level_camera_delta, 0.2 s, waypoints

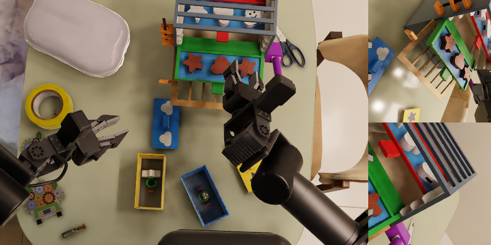R 136 949 335, 6 49 87, 84 45 -31, 52. L -152 965 207, 69 57 45, 55 0 -84, 29. Camera 1168, 0 97 22, 100 0 0

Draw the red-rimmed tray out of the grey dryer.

R484497517504492482501 L500500500500500500501
